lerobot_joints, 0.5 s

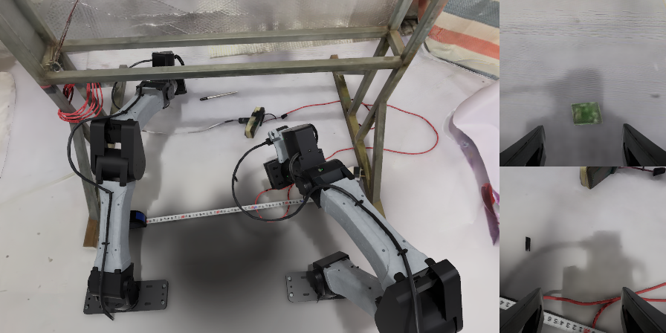R joints 19 63 45 -34 -2 -3, 280 -147 136, 55 23 -80, 38 -92 0, 59. L joints -10 147 122 -15 -13 -10, 667 176 53, 77 9 -63, 11 -99 -1, 57. Camera -86 -48 826, 47 -3 -88, -6 -100 0
{"right_j1.pos": 19.2, "right_j2.pos": 63.4, "right_j3.pos": 44.6, "right_j4.pos": -34.3, "right_j5.pos": -1.8, "right_j6.pos": -2.5, "right_grip.pos": 60, "left_j1.pos": -9.6, "left_j2.pos": 147.2, "left_j3.pos": 121.7, "left_j4.pos": -14.6, "left_j5.pos": -12.5, "left_j6.pos": -9.7, "left_grip.pos": 58}

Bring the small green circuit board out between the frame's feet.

{"right_j1.pos": 19.2, "right_j2.pos": 63.4, "right_j3.pos": 44.6, "right_j4.pos": -34.3, "right_j5.pos": -1.8, "right_j6.pos": -2.5, "right_grip.pos": 61, "left_j1.pos": -9.6, "left_j2.pos": 156.2, "left_j3.pos": 126.7, "left_j4.pos": -6.4, "left_j5.pos": -14.5, "left_j6.pos": -10.0, "left_grip.pos": 58}
